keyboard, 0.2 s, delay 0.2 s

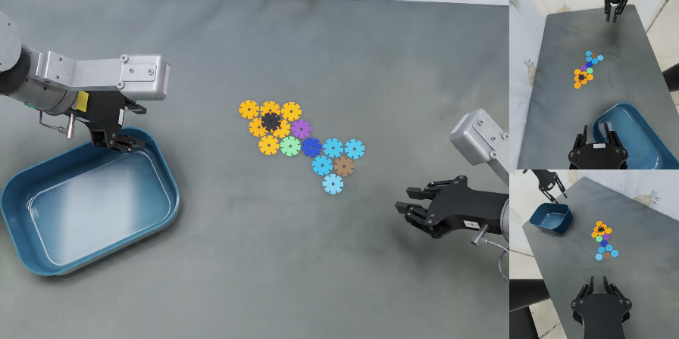R 224 730 157, -58 76 28, 65 23 73, 21. L -149 735 263, 44 90 3, -8 7 -99, 40. Camera 848, 2 96 26, 100 -2 0

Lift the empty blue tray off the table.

R> x1 L> a23 f1 s6 q4 l4 x1
